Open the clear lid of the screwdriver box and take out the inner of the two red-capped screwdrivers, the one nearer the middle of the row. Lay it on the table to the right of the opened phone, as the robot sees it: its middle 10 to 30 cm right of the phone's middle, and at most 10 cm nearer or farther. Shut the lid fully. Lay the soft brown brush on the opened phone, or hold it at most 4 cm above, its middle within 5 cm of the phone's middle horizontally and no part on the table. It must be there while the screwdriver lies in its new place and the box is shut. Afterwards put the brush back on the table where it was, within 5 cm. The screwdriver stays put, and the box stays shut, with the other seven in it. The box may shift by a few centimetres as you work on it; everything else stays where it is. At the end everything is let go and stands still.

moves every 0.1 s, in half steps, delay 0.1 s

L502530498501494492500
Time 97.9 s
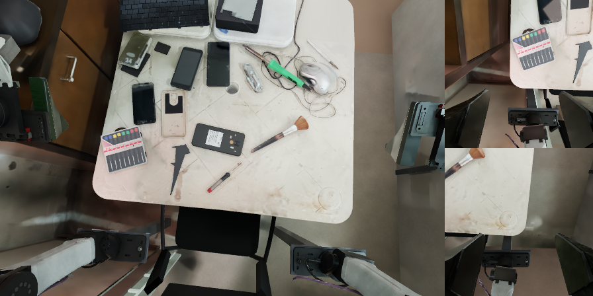C579 R587615273503588548600499496087 L412614284502587548600502492087

L504560499502490484500
L506558499504490484500
L507546505515488480500
L513544512521486476500
L513560508522484471500
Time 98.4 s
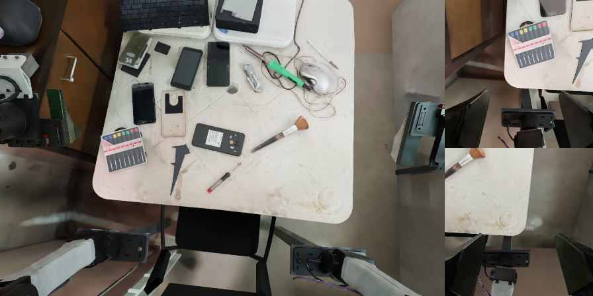C579 R587615273503588548600499496087 L411628282505590544600496498087

L515540512519488474500
L516540518521488474500
L517544522521488474500
L516562514520486470500
L514540516519488476500
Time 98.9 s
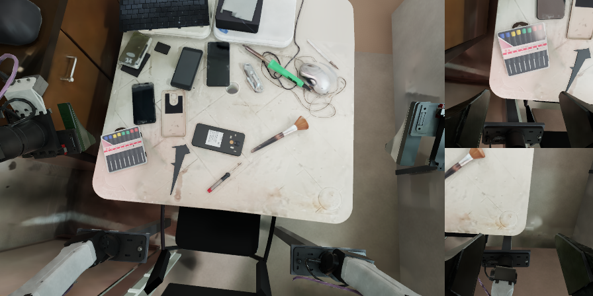C579 R587615273503588548600499496087 L412644281511587547598483508087

L514538518521488474500
L516540520523488475500
L514558514520486470500
L514540516519490476500
L512536516521490476500
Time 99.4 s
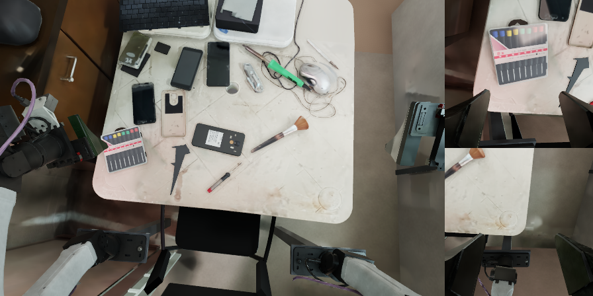C579 R587615273503588548600499496087 L413659279518584550594470517087

L512532516523490479500
L511536509519490478500
L511530511519492480500
L510506517518496484500
L508502515518498486500
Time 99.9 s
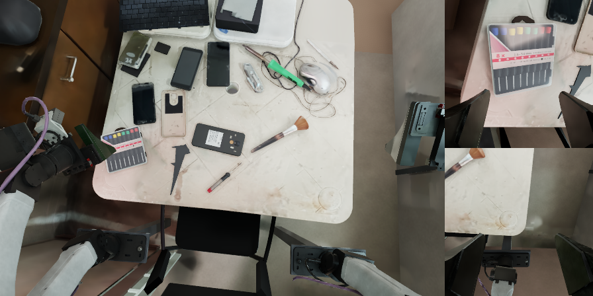C579 R587615273503588548600499496087 L413671278522581555589460523087

L508502513516498488500
L509510505512498487500
L510508503510498487500
L510504503509498489500
L510504503509500489500
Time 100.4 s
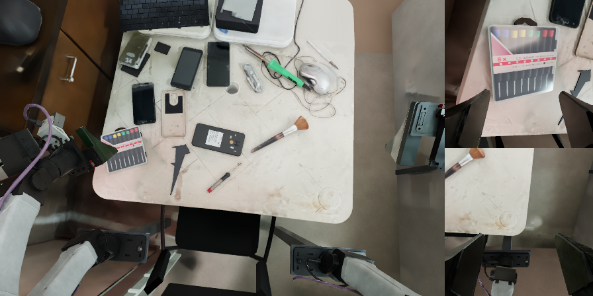C579 R587615273503588548600499496087 L413674279523578558586456524087

L510506501509500489500
L508506503509500489500
L510500503509500489500
L509496505507502491500
L511492505507502491500
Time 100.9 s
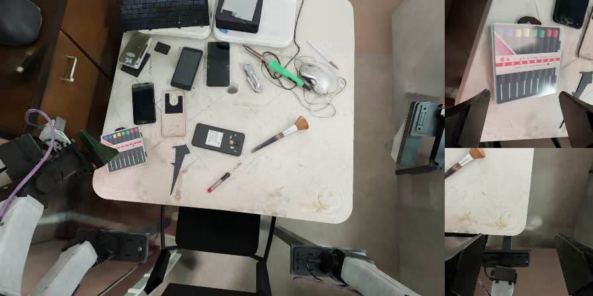C579 R587615273503588548600499496087 L413677278524576560585454525087

L509492505505502493500
L510494503505502493500
L510494503505502493500
L510494501505502493500
L506496501503500494500
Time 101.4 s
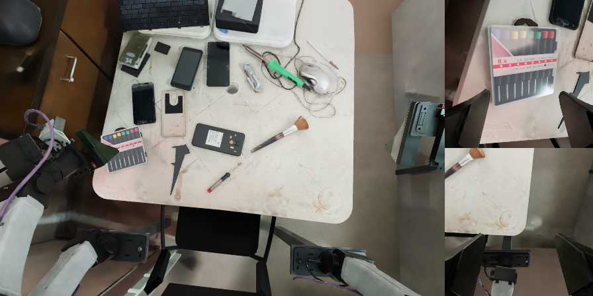C579 R587615273503588548600499496087 L414676279525575561584452524087

L504498501
hold
hold
hold
hold
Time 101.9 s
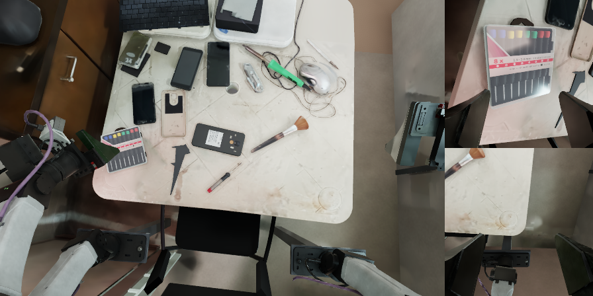C579 R587615273503588548600499496087 L414676279527574562583450523087

L494502513510494503500
L489506527521488507500
L489516527519490506500
L489518527515492508500
L489524525511496507500
L490540519507496507500
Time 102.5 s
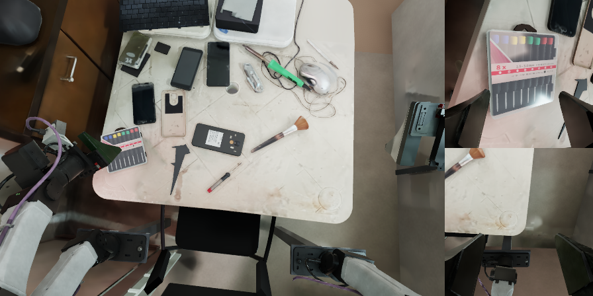C579 R587615273503588548600499496087 L414679280524569568582448523087

L493540511501496506500
L495530511501498506500
L494512517503498508500
L498512512501498508500
L501510506499498506500
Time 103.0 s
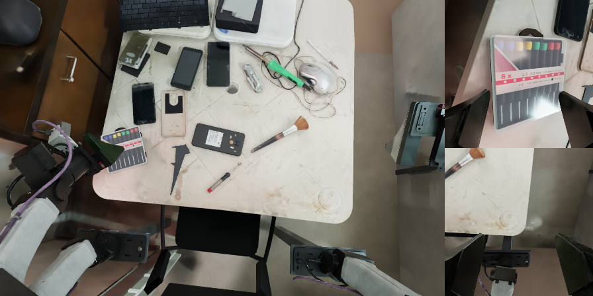C579 R587615273503588548600499496087 L414684282524567570582448522087

L501510504497496506500
L503510504495496505500
L505510505495496505500
L506508503495496505500
L504506502495496505500
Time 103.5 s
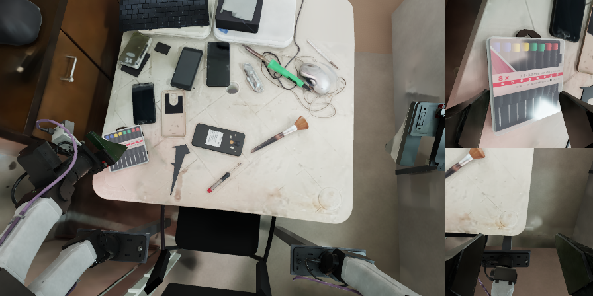C579 R587615273503588548600499496087 L416684283524567570583448521087

L502502502495496505500
L500496500497496506500
L500486500498496504500
L500478500498496504500
L502472500495496505500
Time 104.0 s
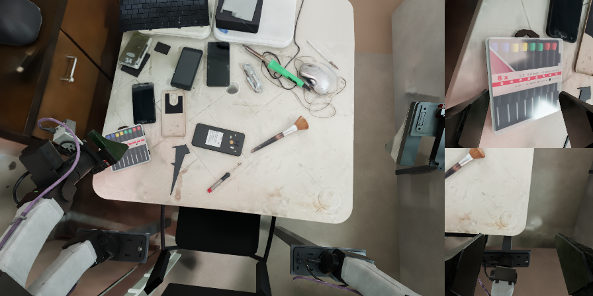C579 R587615273503588548600499496087 L417683283524567571583448521087

L502468502495496505500
L499466506495496505500
L495468507497496506500
L483478504497496506500
L474484501497496506500
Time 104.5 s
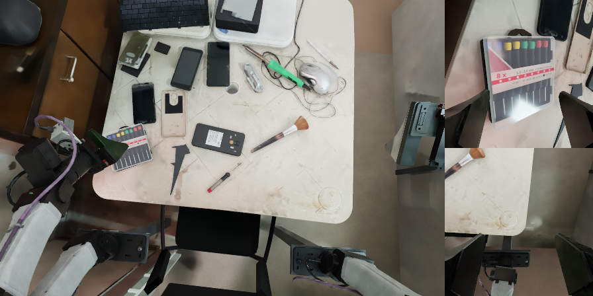C579 R587615273503588548600499496087 L419679283524567570582448522087

L472488498497498506500
L478494501499500506500
L490500503501504506500
L496506503501506506500
L496512503499504504500
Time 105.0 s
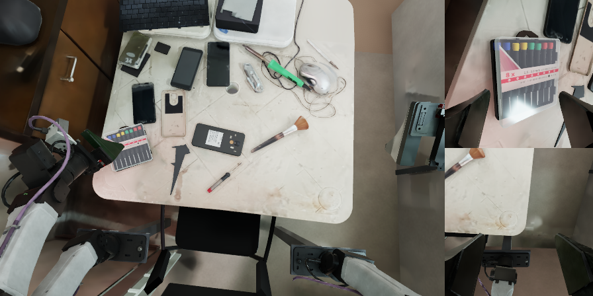C579 R587615273503588548600499496087 L416679282522568570582448525087

L495518505499504504500
L496516503
L496512503501504504500
L496506503501504506500
L496504503501504506500
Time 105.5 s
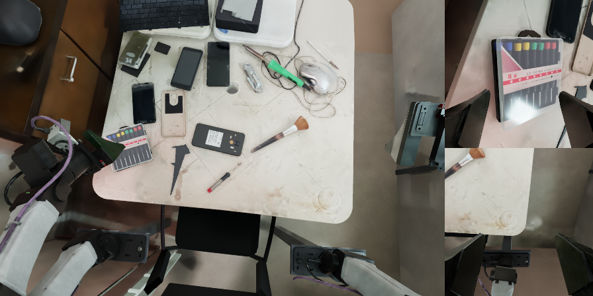C579 R587615273503588548600499496087 L416681282522568570582448525087

L496506501501504504500
L496506501
L498506502
hold
hold
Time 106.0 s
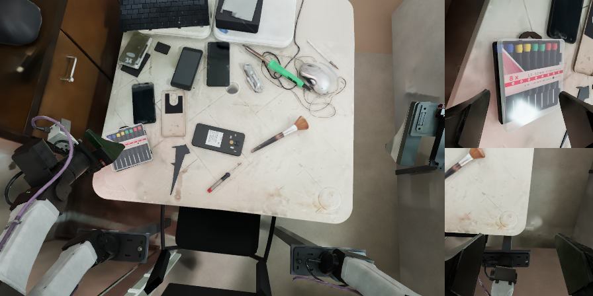C579 R587615273503588548600499496087 L415681283522568570583449523087

hold
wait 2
L510502501498496500500
L520502504498494500500
L527502507498490500500
L525500511500484502500
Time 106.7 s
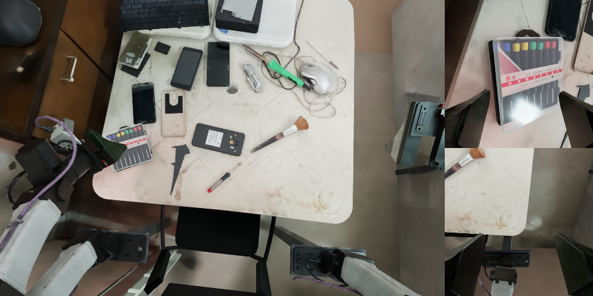C579 R587615273503588548600499496087 L418682283523568569583449522087

L514494514500482502500
L507494511500484502500
L499484508498486502500
L497474508496490499500
L499464508494494499500
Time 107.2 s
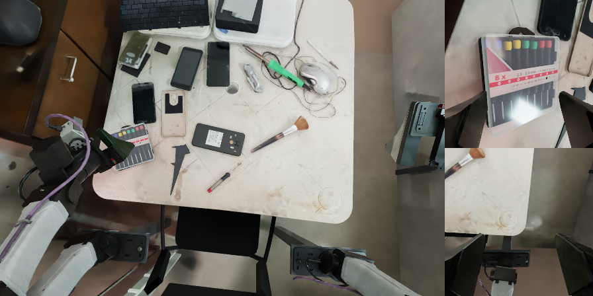C579 R587615273503588548600499496087 L422682284521569569583450524087

L499454508492496499500
L503448510492498499500
L505448507490500497500
L511448505488502497500
L514448504484504496500
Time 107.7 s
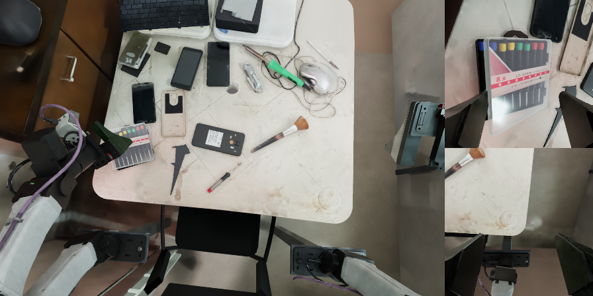C579 R587615273503588548600499496087 L422677286522572566583450526087

L522450501483506494500
L524456499481506494500
L531462496479508493500
L535462494477508491500
L539462495477506491500
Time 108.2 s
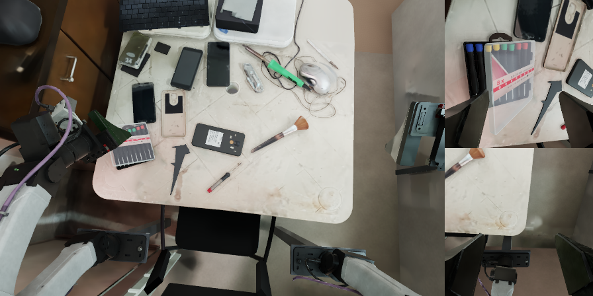C579 R587615273503588548600499496087 L425668288526576560583451525087

L541462495479504491500
L545466498482502498500
L547470498483498506500
L550476502482494516500
L546480506481490524500
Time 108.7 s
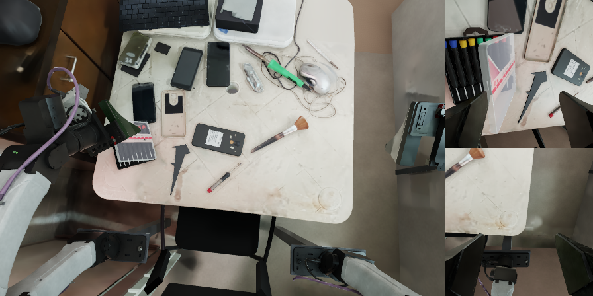C579 R587615273503588548600499496087 L434662290531579553585452522087

L551492512482486532500
L554500517481482536500
L537504513484482532500
L532508516488480533500
L534510518490480533500
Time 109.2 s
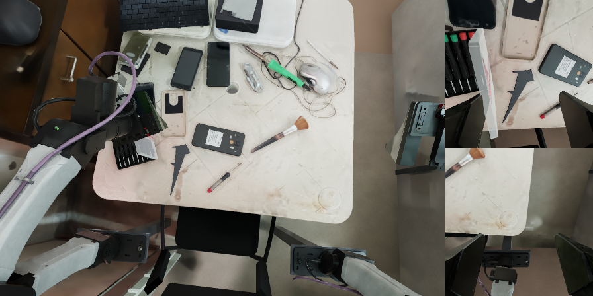C579 R587615273503588548600499496087 L450661294522587545592466521087

L536510521490480533500
L546516520492484535500
L534516518492482535500
L526516515494482533500
L507508509495484528500
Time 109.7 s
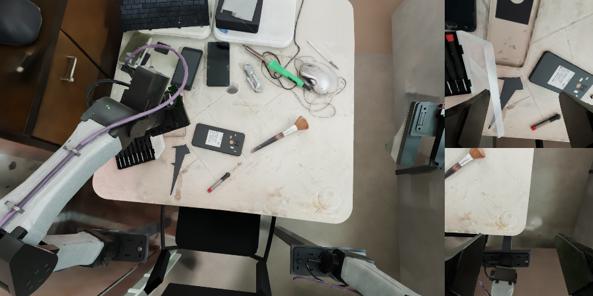C579 R587615273503588548600499496087 L463666298507591540595482525087

L482484500497484522500
L468460496500486516500
L463444493500488514500
L463436489500490512500
L465446490500490512500
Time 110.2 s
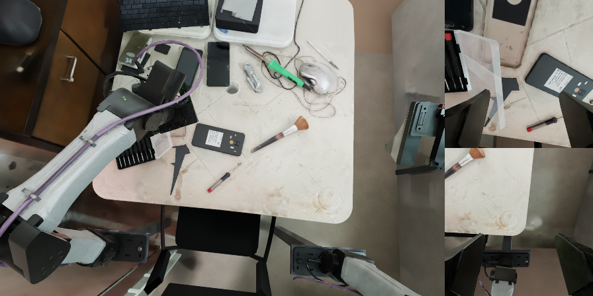C579 R587615273503588548600499496087 L466664299501592538596488527087

L465456490500490512500
L467464490503490510500
L471468492503490510500
L472466496505492509500
L472466496505492509500
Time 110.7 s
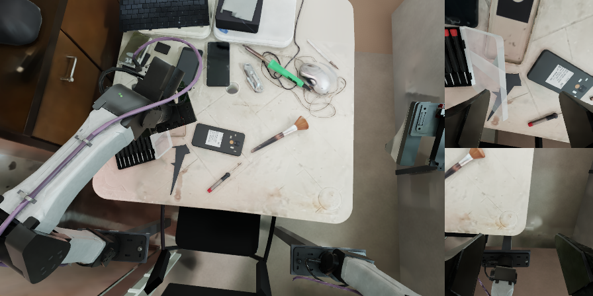C579 R587615273503588548600499496087 L464662298500593537596489528087

L476468497505492507500
L482476498503494506500
L490490497501496504500
L496502498
L498506498
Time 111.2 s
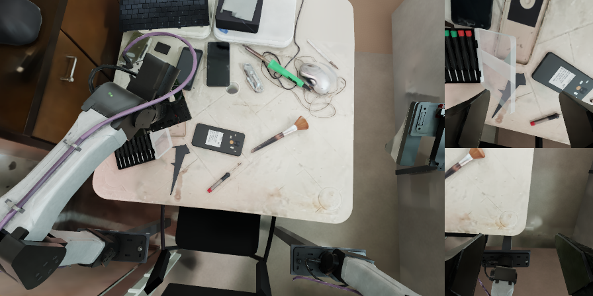C579 R587615273503588548600499496087 L461658298495592539595492531087

L502506498
L502506498
L502506498
L502506498
L502506498
L502506498
L502506498
L502504498
L476506485498500500460
L449508471498500502460
L449504473500502500460
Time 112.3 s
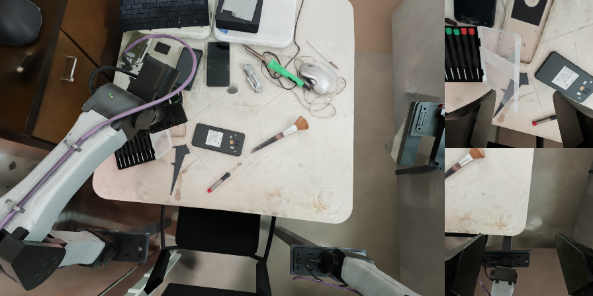C579 R587615273503588548600499496087 L459659296493593537595494532060

L444492479504504497461
L444490479506508497468
L437498470502508496486
L438508466502510496500
L444518467502510496500
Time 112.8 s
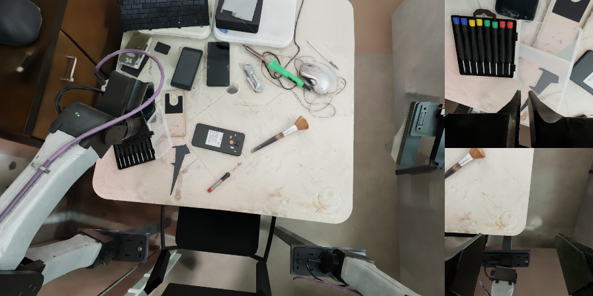C579 R587615273503588548600499496087 L444660289490593536594497535009

L452524468501512496500
L478542479502512496500
L503560490502514496500
L520566499503512494500
L521560509505510495500
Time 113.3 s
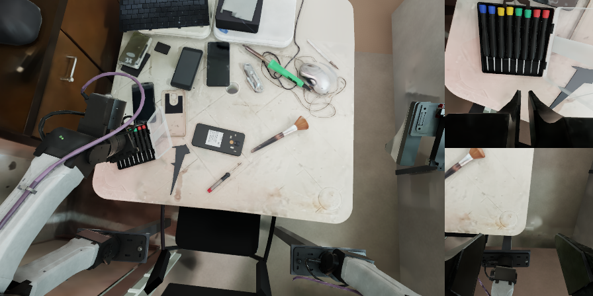C579 R587615273503588548600499496087 L434669280488593533594500534009

L524550517507510493500
L524546517507508495500
L522540517505508495500
L520536515503508494500
L516532514501506494500
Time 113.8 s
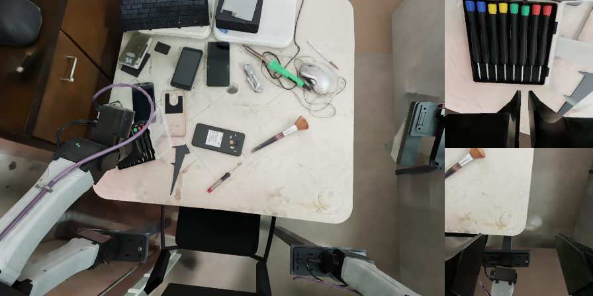C579 R587615273503588548600499496087 L435677280489593536595498533009

L515532510499506496500
L515532508499506496500
L513532506499506496500
L513532506499506496500
L513528506499506496500
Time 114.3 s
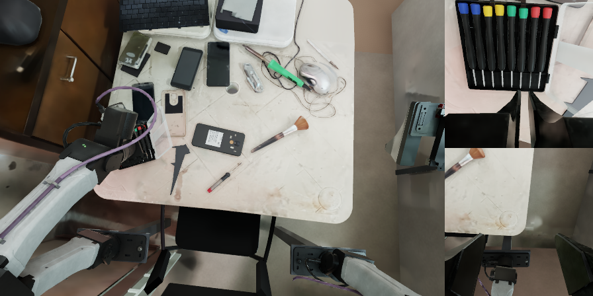C579 R587615273503588548600499496087 L435681280489593536595498533009

L513522506499506496500
L513518506499506496500
L513514506499506496500
L514514504497506496500
L512516502496506498500
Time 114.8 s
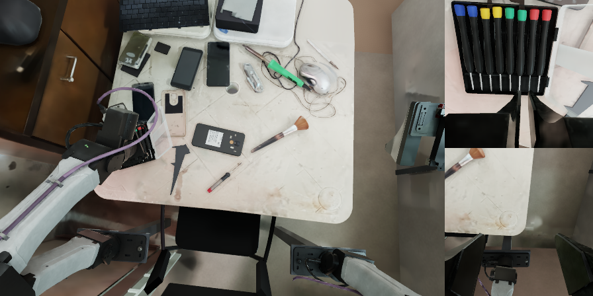C579 R587615273503588548600499496087 L436682281490592537595497533009

L512516502496506498500
L510512501496506498500
L508506501498506498500
L506502501
hold
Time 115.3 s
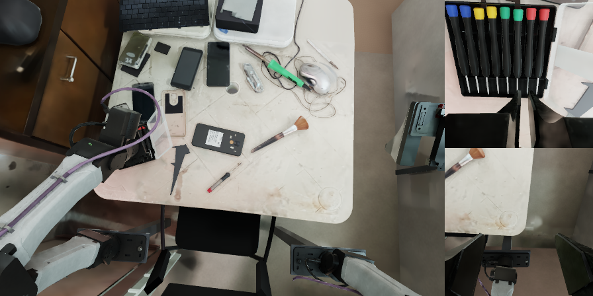C579 R587615273503588548600499496087 L437684281491593536595497531009

hold
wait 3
L504508499
L508514497
L508520497500502500500
L504522499
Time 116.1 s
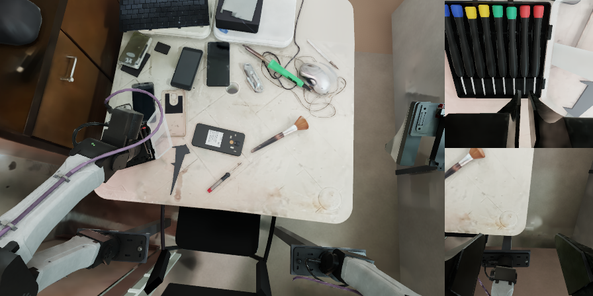C579 R587615273503588548600499496087 L438686281492593536596497528009

L502514502
L501512504
L501512504
L500512502
L500514500
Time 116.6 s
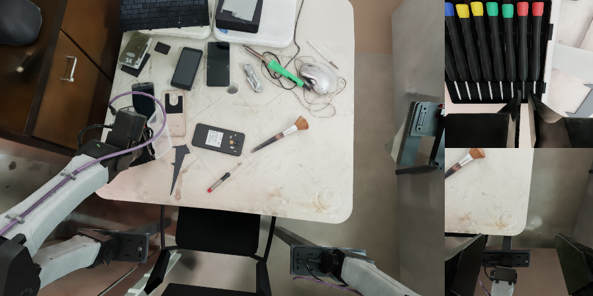C579 R587615273503588548600499496087 L438689281492593536596497528009

L500516502
L500512502
L500508502
L500506502
L500506502
L500506502
L500506500
L500506500
L500506500
L498506500
L498506500
L500506500
L500506500
L500506500
L498506500
L500506500500498500492
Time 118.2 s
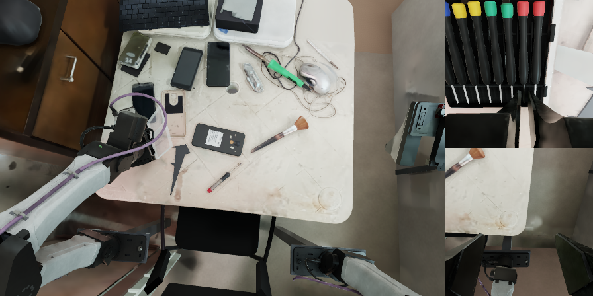C579 R587615273503588548600499496087 L438690281492593536596497528009

L500506500500498500492
L500506500
L498506498
L498506498
L498506498
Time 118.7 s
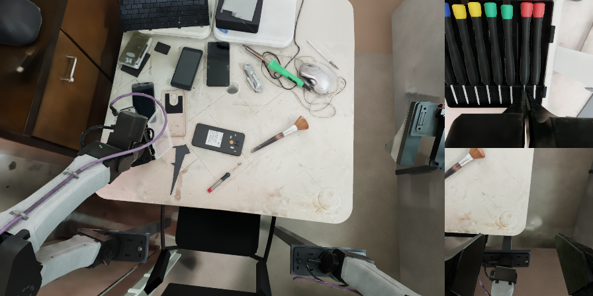C579 R587615273503588548600499496087 L439690281492593537596497528001

L498506498
L498506498
L498496498
L498486498
L498470498
L498454498
L498426498
L500400500
L500408502
L497432496
L494460485
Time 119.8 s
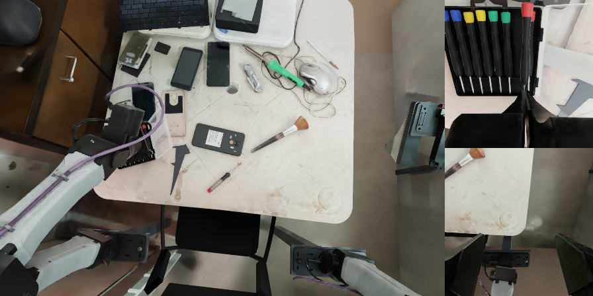C579 R587615273503588548600499496087 L439682283493593537596496528001

L494470485
L495468491
L497468496
L498470500
L500476502
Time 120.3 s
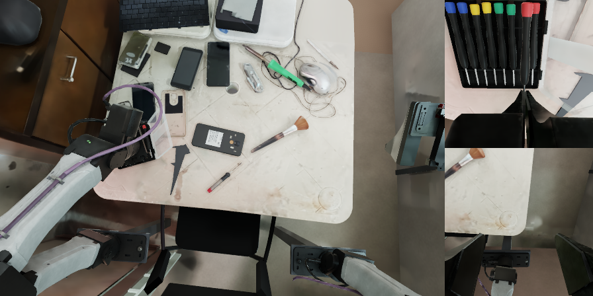C579 R587615273503588548600499496087 L438680281492593535596498528001

L500488500
hold
hold
hold
hold
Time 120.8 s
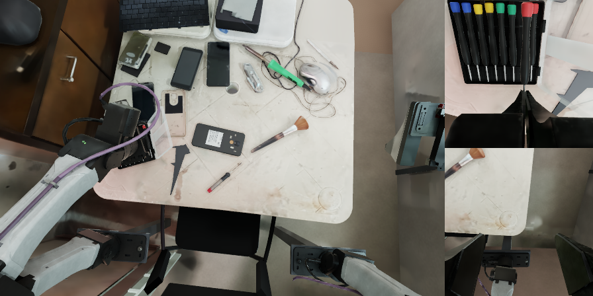C579 R587615273503588548600499496087 L438677281492593535596497528001

hold
L500464502502506498500
L500428502502510498500
L508388501502520500500
L517370496500530502500
L539414479493540505500
L561462463489544507500
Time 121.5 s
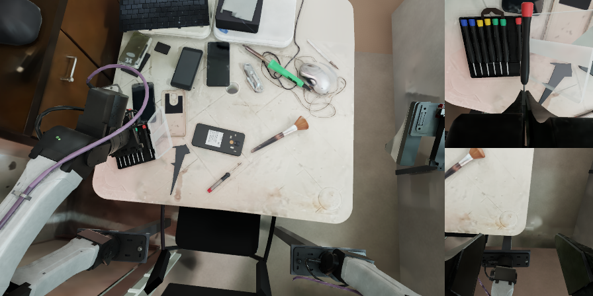C579 R587615273503588548600499496087 L441658285497591542597493522001

L566502456485542508500
L571518467487538508500
L575526483493536507500
L582536488493536507500
L561534496495528505500
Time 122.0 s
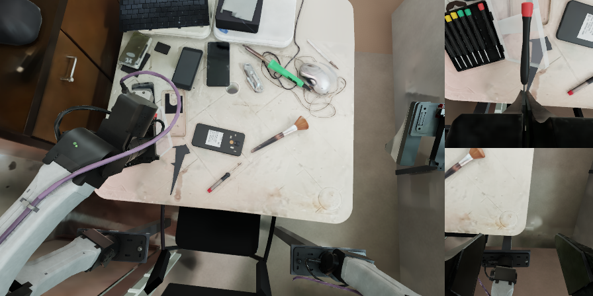C579 R587615273503588548600499496087 L456655278505592538600496497001

L566530504500526502500
L578528508502528500500
L594530508504534501500
L580528508504528501500
L578528508504528501500
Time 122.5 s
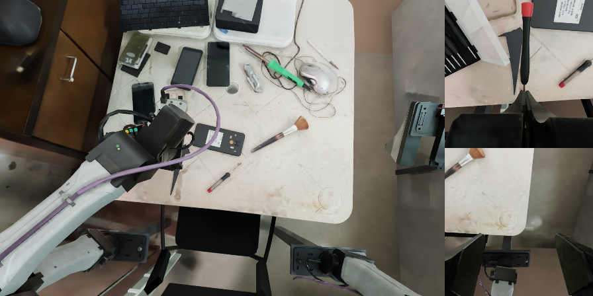C579 R587615273503588548600499496087 L469660275509593535598498480001

L582528508504530499500
L596532508504534499500
L578532506502528500500
L580532506502528500500
L584532505502530500500
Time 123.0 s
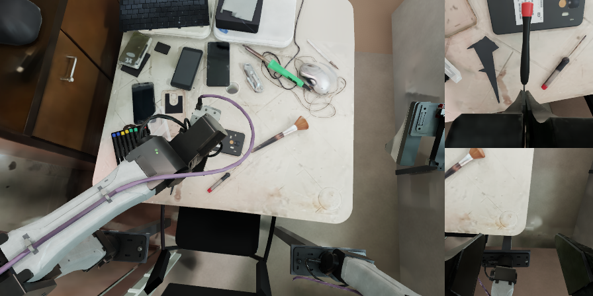C579 R587615273503588548600499496087 L483663273514593534593499464001

L598536502502536498500
L581534500502530500500
L579536500502530500500
L583536500502532500500
L597540498502536500500
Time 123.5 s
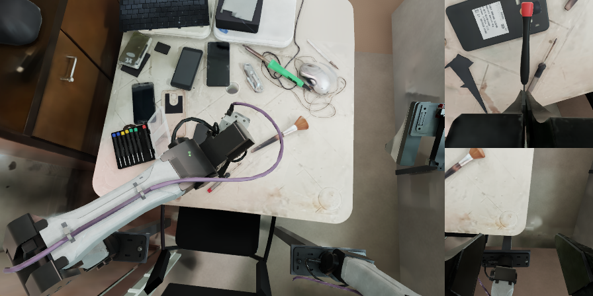C579 R587615273503588548600499496087 L496666272519593532587499450001

L579538496500532500500
L579540496500532500500
L581540496500532500500
L597544496502536500500
L576546491500532502500
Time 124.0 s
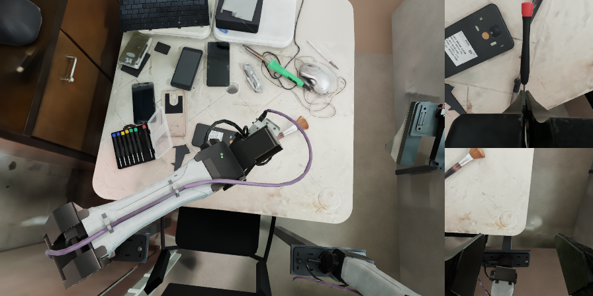C579 R587615273503588548600499496087 L511669271525592529577499436001

L574554489499534504500
L574558491499534504500
L579560494499536504500
L558576489499532506500
L536582488497528506500
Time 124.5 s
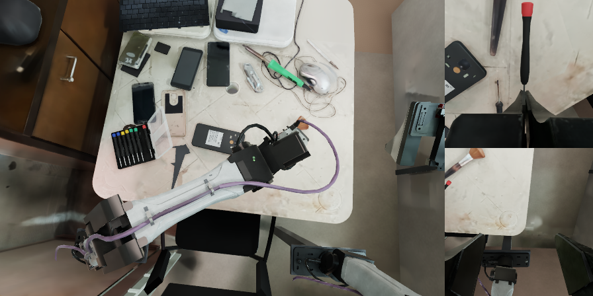C579 R587615273503588548600499496087 L526674270530592525565499424001

L521580495499522504500
L516570500500518502500
L512572500500516502500
L508574497498514504500
L504576497497512506500
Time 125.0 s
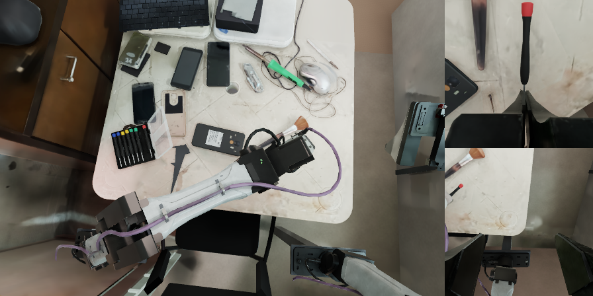C579 R587615273503588548600499496087 L529679269532592522558500418001

L502574496497510506500
L501572496497508506500
L502572496497508506500
L502572496498508504500
L501568496497508506500
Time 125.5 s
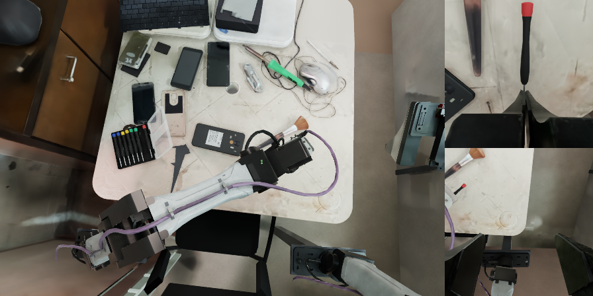C579 R587615273503588548600499496087 L530683269532592522556500417001

L499562494497508506500
L501556496498506504500
L501554496498506504500
L499552494497506506500
L499550494497506506500
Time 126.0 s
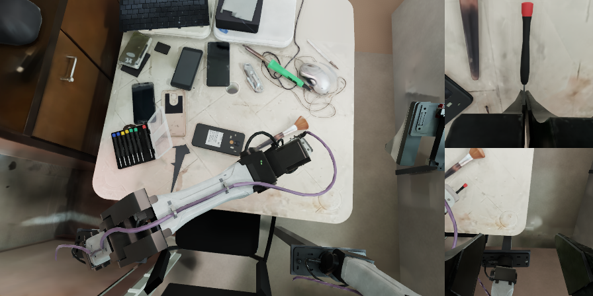C579 R587615273503588548600499496087 L530685269533592522556500417001

L497546496497506506500
L499532496498504504500
L502512498
L504500499
L504500499
